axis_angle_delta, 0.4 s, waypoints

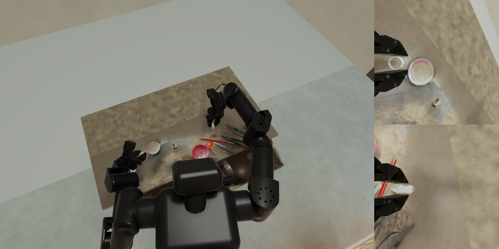R 538 -163 66, -1 2 -100, 16 -99 -2, 23. L 374 264 66, 60 -29 -75, -44 -90 -1, 28. Camera -120 29 1254, 49 -3 -87, -7 -100 -1

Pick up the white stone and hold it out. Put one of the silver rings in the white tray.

right position: -0.5 1.7 0.3; rotation: -0.11 -0.03 0.99 9.2; gripper: 0.0
left position: -4.6 5.9 -0.1; rotation: -0.02 0.00 1.00 7.0; gripper: 0.0
